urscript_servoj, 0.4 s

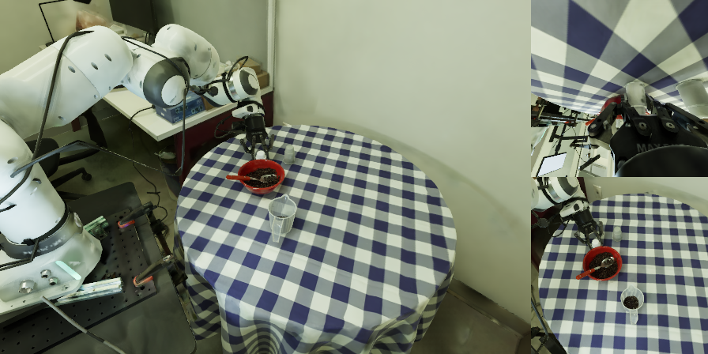R joints 18 72 12 -55 -41 92 149, 630 149 34, -20 -63 -75, 95 -30 0, 41. Camera 194 -562 672, 41 64 -65, 84 -54 0
servoj([0.3146, 1.2600, 0.2095, -0.9680, -0.7231, 1.6011, 2.5948])
rq_move(137)

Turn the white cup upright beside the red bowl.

servoj([0.3134, 1.2491, 0.2076, -0.9931, -0.7191, 1.6143, 2.6082])
rq_move(254)
